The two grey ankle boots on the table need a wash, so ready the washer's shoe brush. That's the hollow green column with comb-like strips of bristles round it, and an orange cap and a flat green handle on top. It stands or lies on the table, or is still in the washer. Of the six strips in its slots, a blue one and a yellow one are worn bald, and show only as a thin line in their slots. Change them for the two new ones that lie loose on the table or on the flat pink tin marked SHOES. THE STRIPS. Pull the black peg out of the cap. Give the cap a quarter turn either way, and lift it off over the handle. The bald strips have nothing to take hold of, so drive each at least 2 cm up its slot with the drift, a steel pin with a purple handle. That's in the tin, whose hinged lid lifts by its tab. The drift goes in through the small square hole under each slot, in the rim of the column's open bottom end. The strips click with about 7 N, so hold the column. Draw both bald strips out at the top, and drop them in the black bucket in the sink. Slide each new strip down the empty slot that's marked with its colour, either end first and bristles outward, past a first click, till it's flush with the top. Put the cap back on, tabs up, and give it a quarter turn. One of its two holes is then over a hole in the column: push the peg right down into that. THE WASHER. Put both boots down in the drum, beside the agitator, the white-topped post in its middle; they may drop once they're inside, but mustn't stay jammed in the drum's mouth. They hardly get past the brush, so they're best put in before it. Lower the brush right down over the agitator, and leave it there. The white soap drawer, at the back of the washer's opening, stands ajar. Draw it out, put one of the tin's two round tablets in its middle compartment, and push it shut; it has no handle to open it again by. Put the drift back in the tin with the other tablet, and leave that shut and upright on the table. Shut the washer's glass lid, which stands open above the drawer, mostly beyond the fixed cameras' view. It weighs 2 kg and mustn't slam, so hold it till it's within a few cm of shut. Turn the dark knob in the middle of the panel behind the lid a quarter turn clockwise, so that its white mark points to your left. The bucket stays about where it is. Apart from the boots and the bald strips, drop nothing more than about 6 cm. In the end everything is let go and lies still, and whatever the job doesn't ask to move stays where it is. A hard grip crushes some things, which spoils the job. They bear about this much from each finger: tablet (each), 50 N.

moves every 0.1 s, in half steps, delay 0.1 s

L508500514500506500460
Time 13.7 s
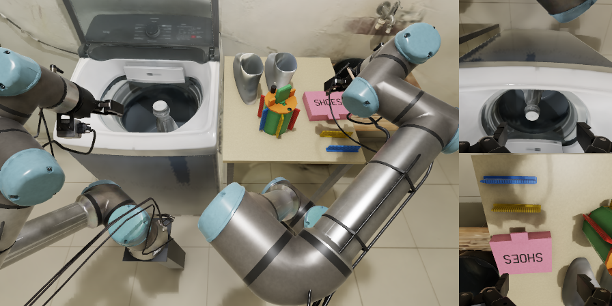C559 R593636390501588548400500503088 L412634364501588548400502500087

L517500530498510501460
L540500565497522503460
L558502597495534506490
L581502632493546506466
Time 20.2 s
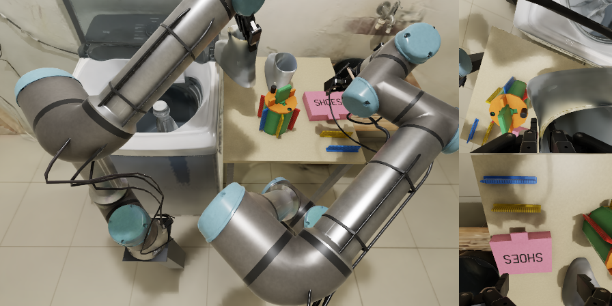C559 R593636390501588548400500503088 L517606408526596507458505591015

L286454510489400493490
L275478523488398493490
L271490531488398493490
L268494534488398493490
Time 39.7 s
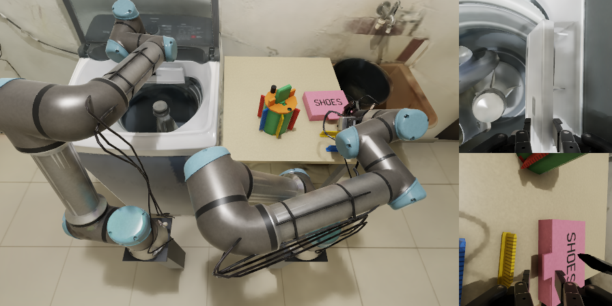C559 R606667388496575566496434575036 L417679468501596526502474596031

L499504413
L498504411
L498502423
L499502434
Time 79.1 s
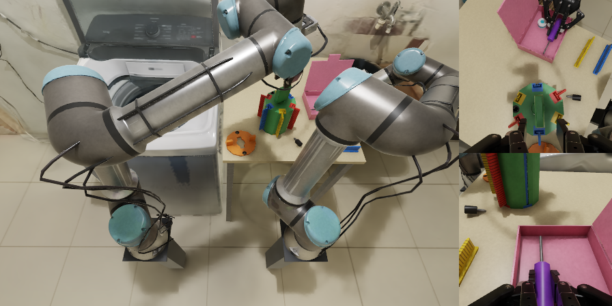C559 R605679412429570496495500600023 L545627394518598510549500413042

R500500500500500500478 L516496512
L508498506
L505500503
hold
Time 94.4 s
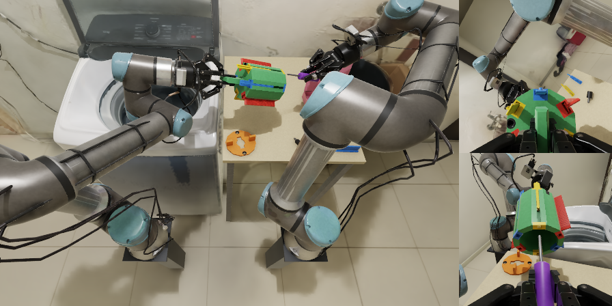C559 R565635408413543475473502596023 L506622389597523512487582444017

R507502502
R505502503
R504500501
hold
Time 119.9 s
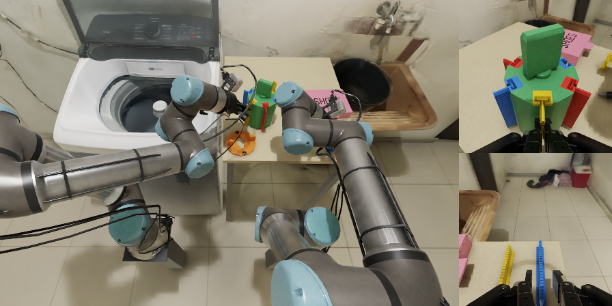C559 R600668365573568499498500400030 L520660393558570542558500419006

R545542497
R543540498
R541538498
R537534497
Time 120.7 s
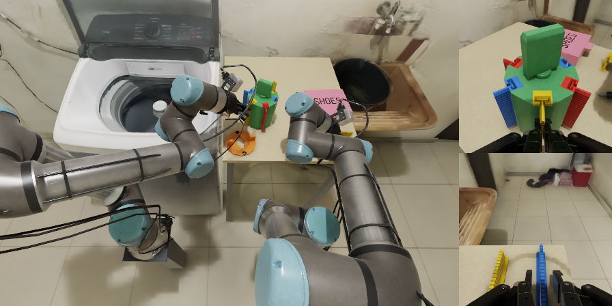C559 R610677365573568499498500400030 L520660393558570542558500419006

R504506499500502500470
R502504499500502500470
hold
R500502500500500500485
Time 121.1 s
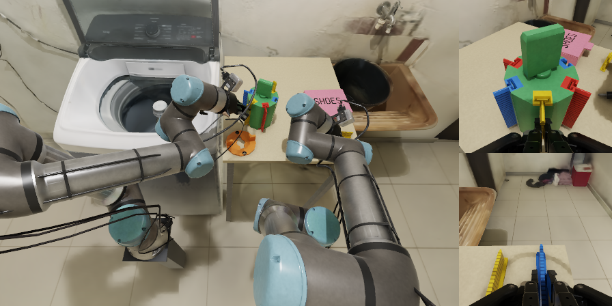C559 R610678365573568498497501400011 L520660393558570542558500419006

R500502500500500500495
R500502500498500501495
R500484500498500501495
R500468500
R481432508502502514495
R466400519507504525495
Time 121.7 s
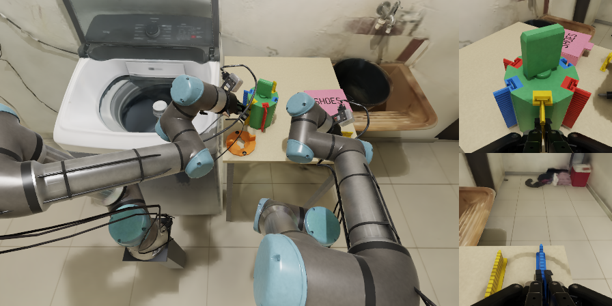C559 R611677365573568498497500400006 L520660393558570542558500419006

R423382537514510554495
R385372555520516580495
R354368569526522601495
R332364575528524615495
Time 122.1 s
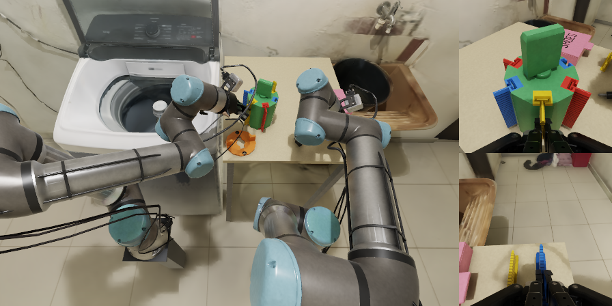C559 R603665369559581499493503400006 L520660393558570542558500419006

R322362580530526622495
R318358583531526624495
R315356586531528626495
R316352590531528626495
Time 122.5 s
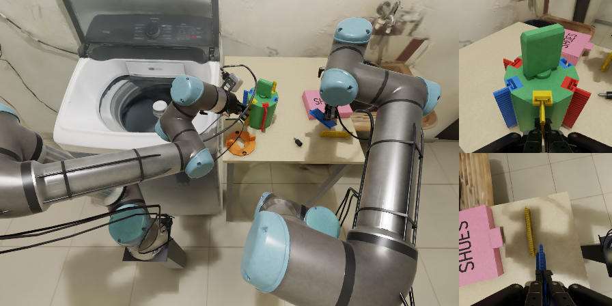C559 R585652377519598504482508402006 L520660393558570542558500419006

R322354589530526622495
R328356589530526621495
R356388576526522603495
R380418565522520587495
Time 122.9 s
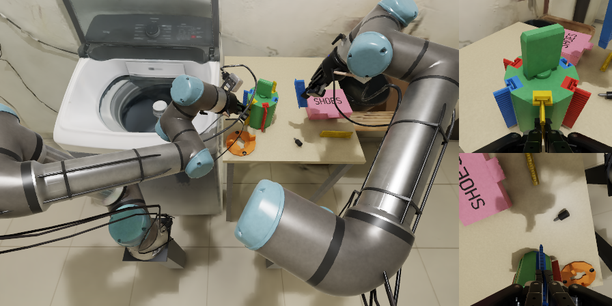C559 R561634389463591518465505406006 L520660393558570542558500419006

R419460545516514560495
R450494529511508536495
R473508514506504519495
R485508506503502510495
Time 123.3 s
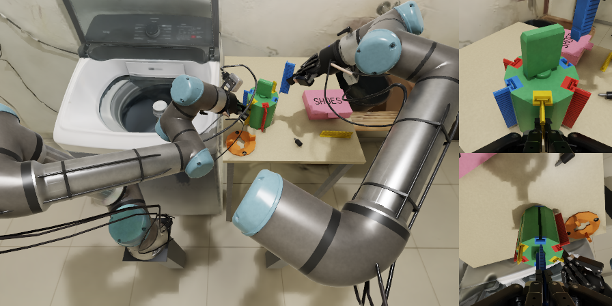C559 R549628395440575528458500409006 L520660393558570542558500419006

R492504502
hold
hold
hold
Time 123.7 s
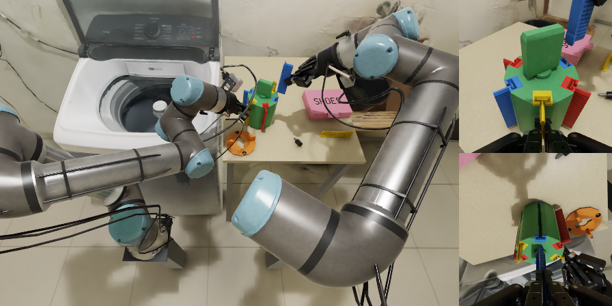C559 R548629396438573528458500409006 L520660393558570542558500419006

hold
R500508500
R502518499
R501530498
R503538497502502499495
R503538497
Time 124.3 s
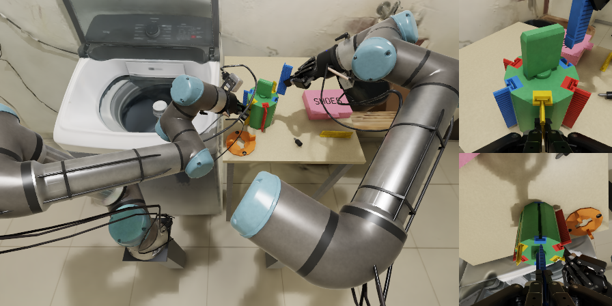C559 R548630396438573529458500409006 L520660393558570542558500419006

R503536497
R502530499
R502526499
R500522500
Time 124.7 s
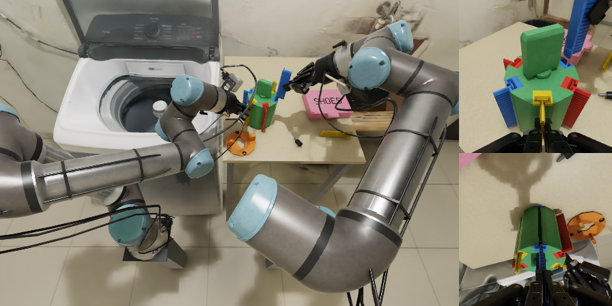C559 R548635395439573530457501410006 L520660393558570542558500419006

R500520500
R500518500
R500518500
R500514500
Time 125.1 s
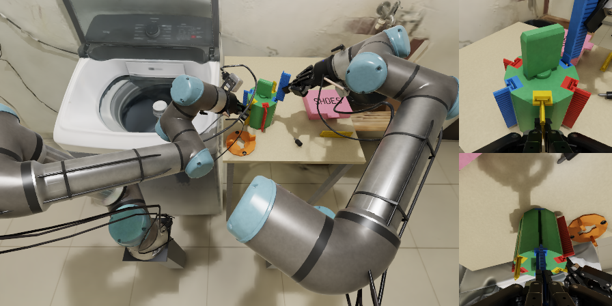C559 R548637395439573530457501410006 L520660393558570542558500419006

R500508500
R500504500
hold
hold
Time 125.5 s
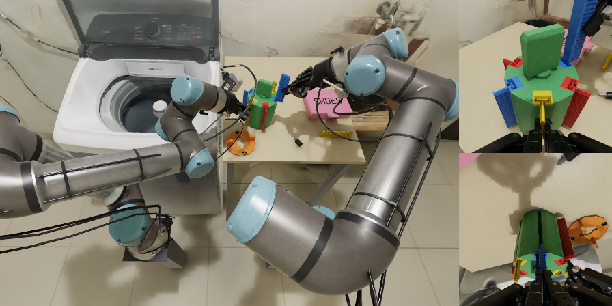C559 R548638395439573530457501410006 L520660393558570542558500419006

hold
R500512500
R500524500
R500534500
R498540501
R498550501
R498556501
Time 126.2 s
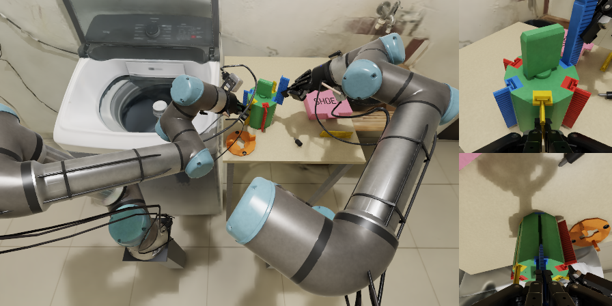C559 R548642395439573530457501410006 L520660393558570542558500419006

R498568501
R500578500
R500584500
R500588500
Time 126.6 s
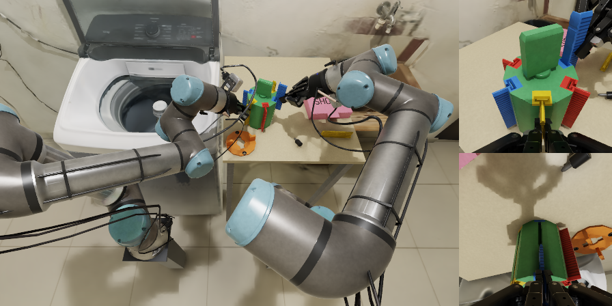C559 R548650395439573530457501410006 L520660393558570542558500419006

R500588500
R500588500
R500574500
R499562498
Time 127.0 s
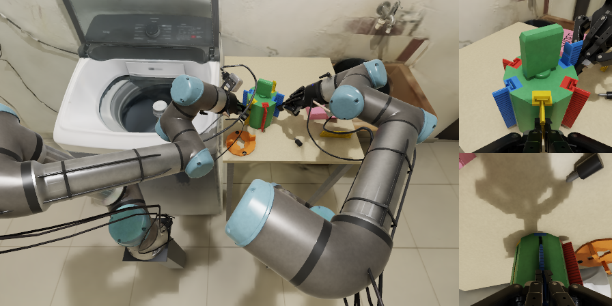C559 R548660396439573530457501410006 L520660393558570542558500419006

R499548498
R499538498
R500528500
R500520500
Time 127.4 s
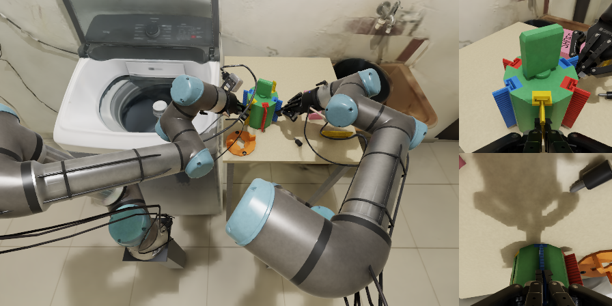C559 R548666395439573530457501410006 L520660393558570542558500419006

R500512500500500500525
R500506500500500500525
R500504500498500501525
R499504498498500501525
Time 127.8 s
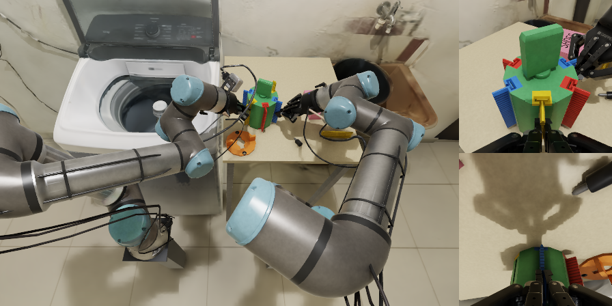C559 R548668396439573530457501410012 L520660393558570542558500419006

R500502500498500501513
hold
hold
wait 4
R511486495
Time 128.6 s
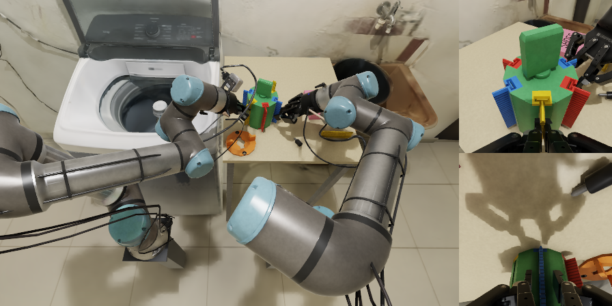C559 R548668395439573529457500410031 L520660393558570542558500419006

R522474489
R542440481498506499506
R559410474493510498506
R548372488476538497506
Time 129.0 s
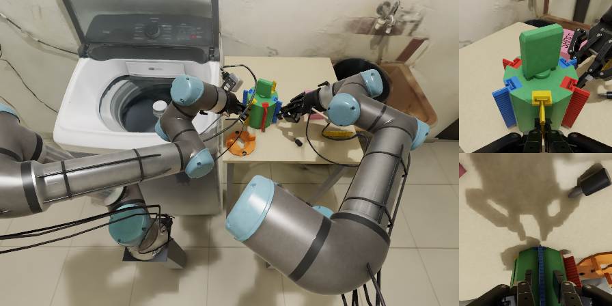C559 R551665394439573529456500410031 L520660393558570542558500419006

R534344502459566496506
R512338519444590494500
R495340531434606495500
R485368540429614494500
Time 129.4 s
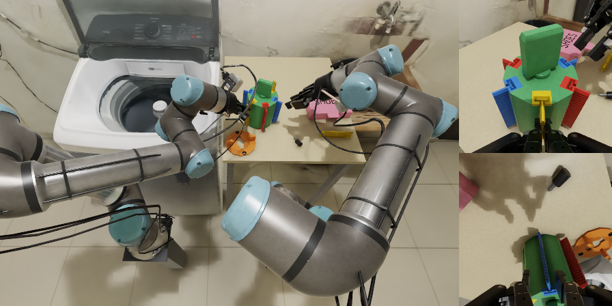C559 R555649394447579531437488423037 L520660393558570542558500419006

R480396546427620493500
R475426549422626492500
R474450554421632492500
R470468555418636491500
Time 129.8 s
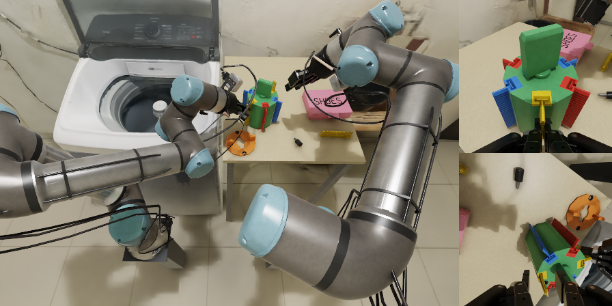C559 R554636398461588527412473460037 L520660393558570542558500419006

R469482557416640490500
R469490557414642490500
R467496556413642488500
R467498551417634489500
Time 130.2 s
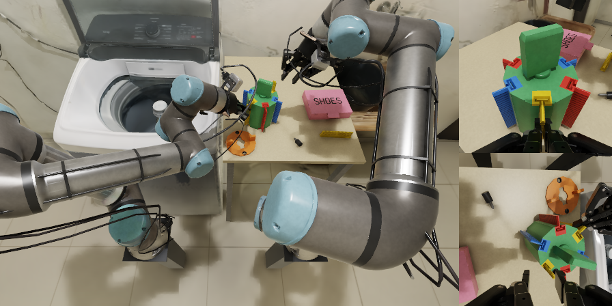C559 R551633404474595514405472515037 L520660393558570542558500419006

R471500548422624490500
R474500539436602490500
R480502531450580492500
R485502521465556494500
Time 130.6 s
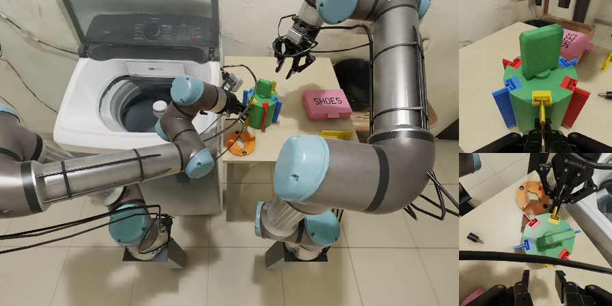C559 R547633409479598494426488566037 L520660393558570542558500419006

R489502514474540497500
R494500508485524498500
R497500505491514498500
R499500502496508499500
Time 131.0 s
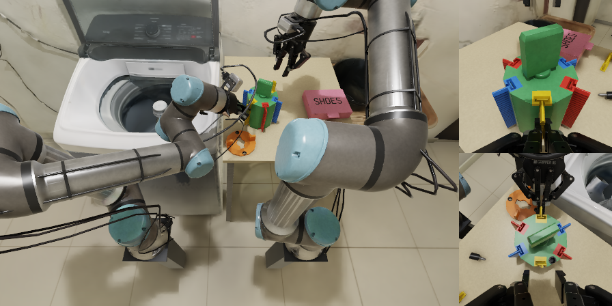C559 R546633411479597486439498580037 L520660393558570542558500419006

hold
hold
hold
hold
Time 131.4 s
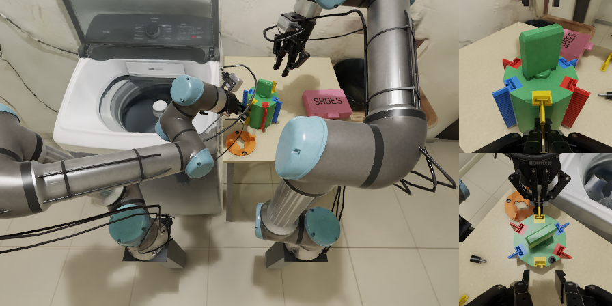C559 R546633412479597485442500582037 L520660393558570542558500419006

hold
R496514499
R493530496
R488548493
R486558489
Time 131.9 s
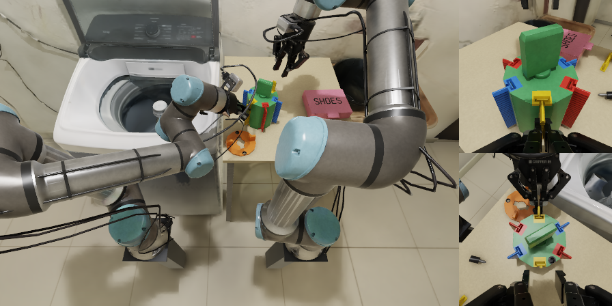C559 R546635412479597485442500582037 L520660393558570542558500419006

R485564490
R485566490
R487558491
R489550491
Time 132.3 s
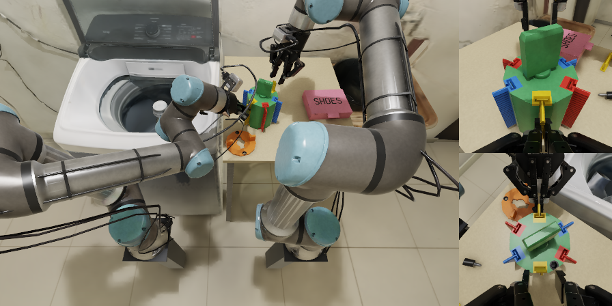C559 R544642411479597485442500582037 L520660393558570542558500419006

R491536492
R494524493
R497514497500498500464
R498508499500498500464
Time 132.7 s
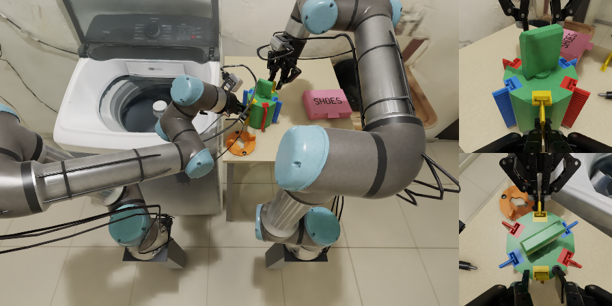C559 R543647410479597485442500582037 L520660393558570542558500419006

R499504498500498500464
hold
R499502498500500500478
R500500500500500500485
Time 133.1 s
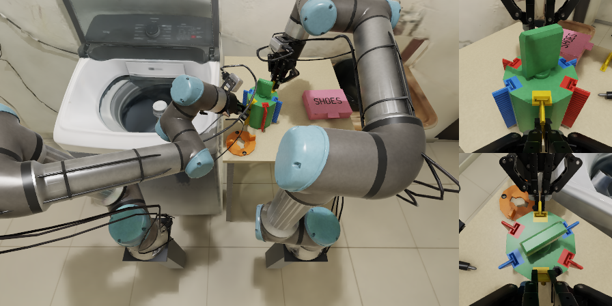C559 R543647410479597485442500581016 L520660393558570542558500419006

R500500500500500500485
R500498500500500500485
hold
R500482500
R500464500
R500440500
R500420500
R498408501
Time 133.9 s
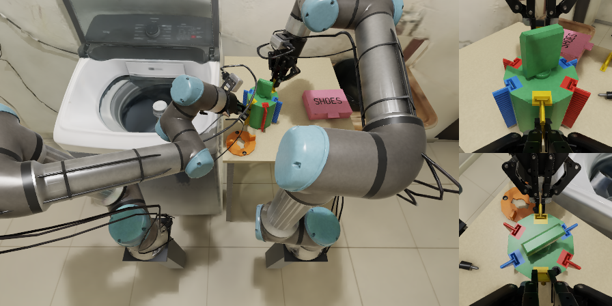C559 R543644409479597485442500581016 L520660393558570542558500419006

R498400501
R498394501
R499388502
R530406518503500497490
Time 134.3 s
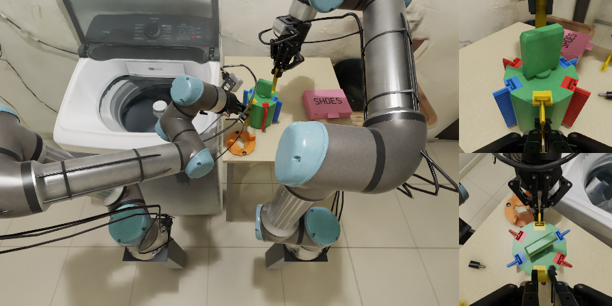C559 R542634409479597485442500581016 L520660393558570542558500419006

R560424534505500494490
R609466559507498489490
R647504579511498486490
R674532594512498484490
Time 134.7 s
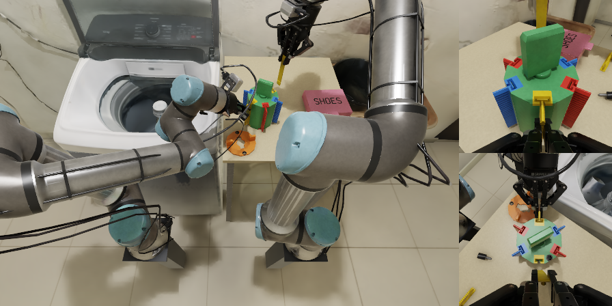C559 R549623413481597487441500581016 L520660393558570542558500419006

R692550606514498483490
R702560609513498481490
R704564610513498481490
R706570610513498481490
